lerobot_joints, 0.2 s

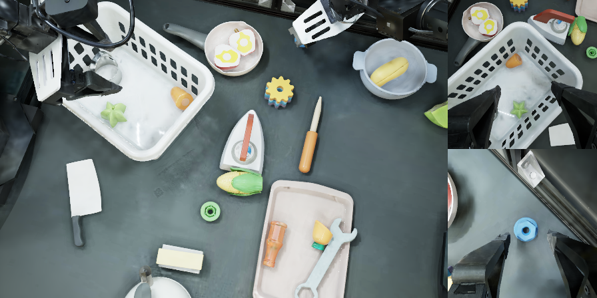R joints -45 29 3 0 33 2, 374 -77 40, 30 30 -91, 71 -71 0, 41. L joints 24 -35 47 1 40 -1, 125 201 206, 26 -57 -78, -91 -42 0, 60. Camera -117 -24 719, 30 7 -95, 24 -97 0
{"right_j1.pos": -44.6, "right_j2.pos": 28.8, "right_j3.pos": 2.6, "right_j4.pos": -0.2, "right_j5.pos": 32.9, "right_j6.pos": 1.6, "right_grip.pos": 68, "left_j1.pos": 24.5, "left_j2.pos": -35.4, "left_j3.pos": 47.1, "left_j4.pos": 1.0, "left_j5.pos": 39.9, "left_j6.pos": -1.4, "left_grip.pos": 99}

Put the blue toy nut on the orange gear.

{"right_j1.pos": -44.4, "right_j2.pos": 32.0, "right_j3.pos": 2.0, "right_j4.pos": -0.7, "right_j5.pos": 31.1, "right_j6.pos": 2.3, "right_grip.pos": 66, "left_j1.pos": 24.5, "left_j2.pos": -35.4, "left_j3.pos": 47.1, "left_j4.pos": 1.0, "left_j5.pos": 39.9, "left_j6.pos": -1.4, "left_grip.pos": 100}
